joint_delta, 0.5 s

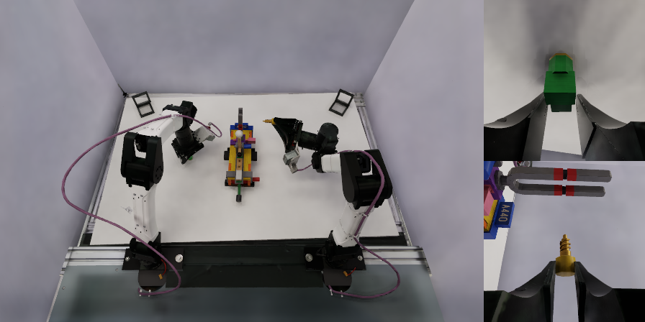R joints 6 106 46 65 -68 -89, 422 -119 203, 28 96 4, -9 -2 100, 21. L joints -12 125 98 -62 1 44, 391 245 28, 1 -1 -100, -83 -56 0, 34. Camera -184 -1 961, 51 1 -86, 0 -100 -1

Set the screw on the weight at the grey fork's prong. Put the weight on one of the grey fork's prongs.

R500500500500500501479 L497501516478492498501
